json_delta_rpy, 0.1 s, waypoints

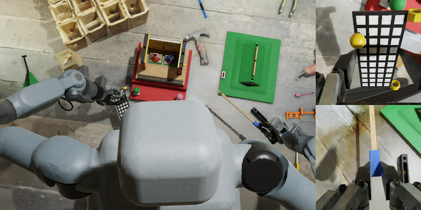R 148 -406 156, 39 43 -82, 71 -71 -3, 14. L 273 169 136, -7 -48 -88, 25 -86 45, 58. Camera 13 18 1544, 17 -1 -99, -3 -100 0

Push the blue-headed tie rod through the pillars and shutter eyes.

{"right": {"position": {"x": 87.9, "y": 17.3, "z": 24.0}, "rotation": {"roll": 0.3, "pitch": -1.2, "yaw": 14.1}, "grip": 0.00}, "left": {"position": {"x": 43.5, "y": -71.7, "z": 31.6}, "rotation": {"roll": -11.1, "pitch": -3.1, "yaw": 9.7}, "grip": 0.17}}
